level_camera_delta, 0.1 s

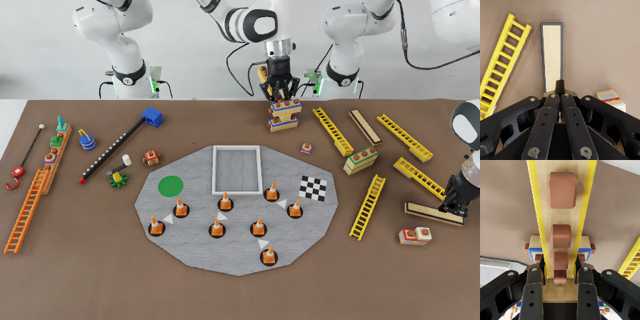R 167 827 833, 15 87 -47, 95 0 30, 32. L 593 829 452, 0 100 0, -27 0 -96, 0. Camera 890, 3 81 59, 100 -3 0

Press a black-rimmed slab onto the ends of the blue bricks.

R501504501501500499468 L500500500500500500499
